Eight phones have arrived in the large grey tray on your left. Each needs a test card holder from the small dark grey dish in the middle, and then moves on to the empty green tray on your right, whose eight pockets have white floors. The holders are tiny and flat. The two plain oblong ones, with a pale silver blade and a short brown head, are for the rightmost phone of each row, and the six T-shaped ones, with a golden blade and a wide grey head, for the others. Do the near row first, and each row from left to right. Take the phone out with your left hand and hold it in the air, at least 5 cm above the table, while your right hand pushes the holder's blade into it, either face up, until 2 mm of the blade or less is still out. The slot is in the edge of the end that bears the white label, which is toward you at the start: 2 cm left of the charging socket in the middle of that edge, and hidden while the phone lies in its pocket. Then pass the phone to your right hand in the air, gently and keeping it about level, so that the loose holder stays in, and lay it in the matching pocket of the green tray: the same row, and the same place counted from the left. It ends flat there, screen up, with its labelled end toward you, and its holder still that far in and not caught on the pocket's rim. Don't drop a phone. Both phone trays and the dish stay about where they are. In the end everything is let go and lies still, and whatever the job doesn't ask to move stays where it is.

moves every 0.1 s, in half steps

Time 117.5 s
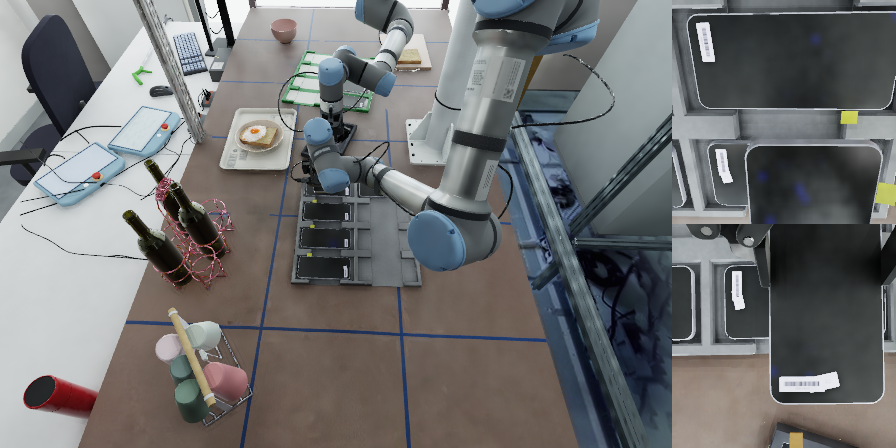C555 R498729498501600500400501504012 L491732465503594535400501505076

R500498496
R498498496
hold
hold
hold
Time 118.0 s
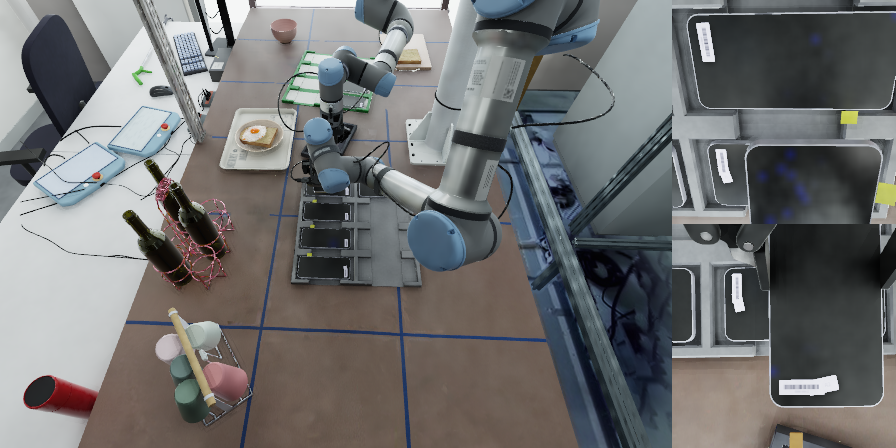C555 R498729497501600500400501504012 L491732465503594535400501505076

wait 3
R498498498
R497498494
R497498490
R499498486
R499498490
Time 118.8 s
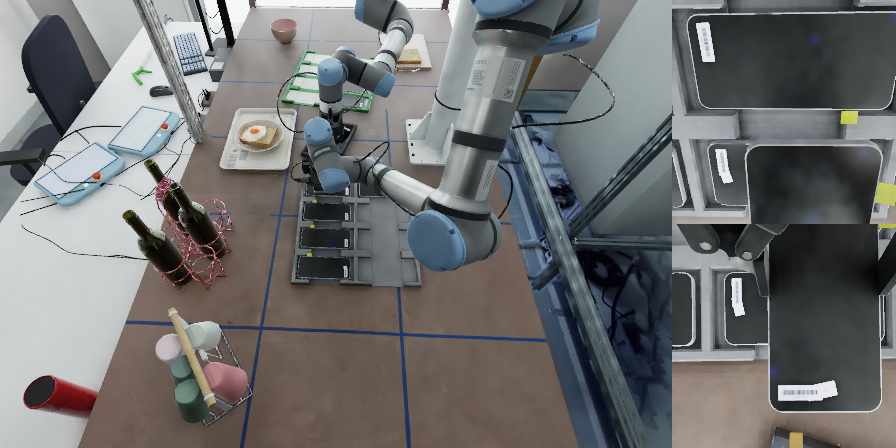C555 R497728496501600500400501504012 L491732465503594535400501505076

R499500492
R502500496
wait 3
R502502496
R503502494
R503502490
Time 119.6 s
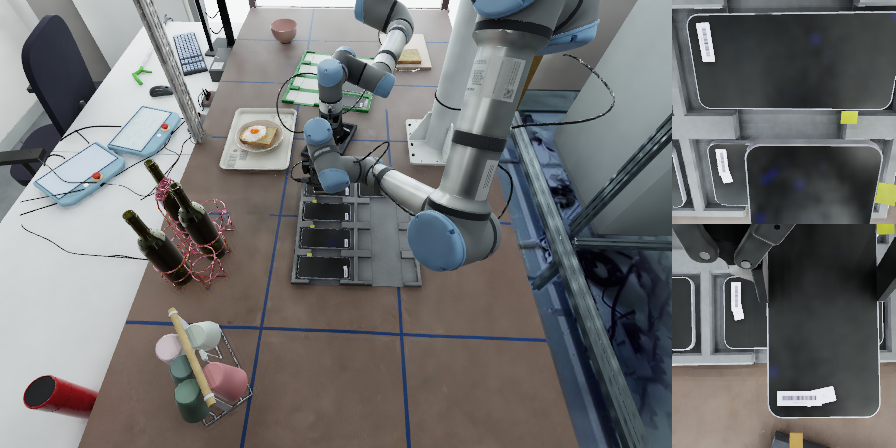C555 R497728495501600500400501504012 L491732465503594535400501505076

R503502488
R501502486
R499502486
R499502486
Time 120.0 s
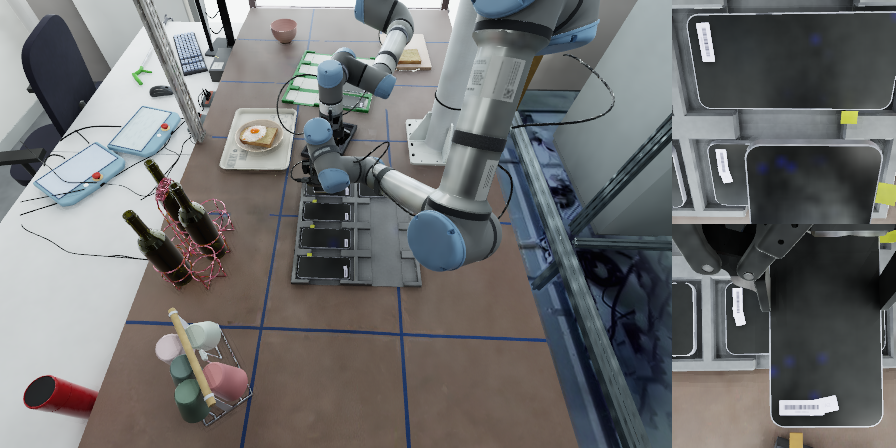C555 R497728494501600500400501504012 L491732465503594535400501505076

R499502488
R499502490
R499502494
R500500496
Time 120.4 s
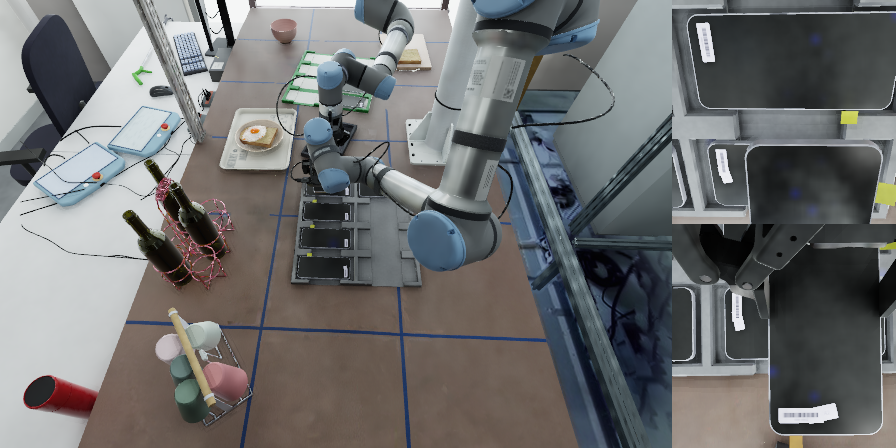C555 R497728493501600500400501504012 L491732465503594535400501505076

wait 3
R500500502
R500500504
R501500510
R501500514
R502502520
R502502524
